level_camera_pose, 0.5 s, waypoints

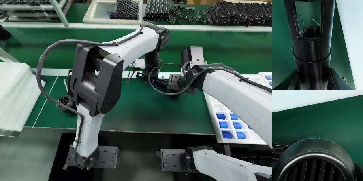R 202 468 270, 10 91 39, 98 -1 -22, 73. L 82 473 316, 17 98 -5, 38 -2 92, 33. Camera 549, -1 89 46, 100 1 0
R550617317510591539598499478073 L520618329517598495538498592033

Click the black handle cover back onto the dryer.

R550623313508595531598499479031 L518630328509599487538509592000
